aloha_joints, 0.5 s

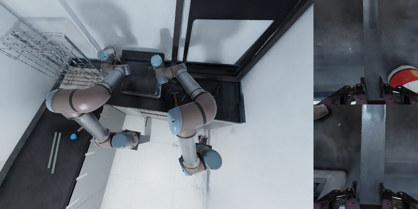R joints 117 -50 73 -133 -100 26, 684 134 127, 39 -1 -92, -1 100 -1, 52. L joints 99 -64 96 -144 -93 8, 689 547 135, 40 1 -92, -1 100 0, 33. Camera 81 -5 954, 30 14 -94, 18 -98 -9
[1.720, -1.114, 1.670, -2.522, -1.617, 0.140, 0.38, 2.049, -0.873, 1.276, -2.320, -1.749, 0.450, 0.59]

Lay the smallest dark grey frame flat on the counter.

[1.714, -1.059, 1.618, -2.373, -1.602, 0.140, 0.00, 2.036, -0.826, 1.220, -2.184, -1.677, 0.457, 0.13]
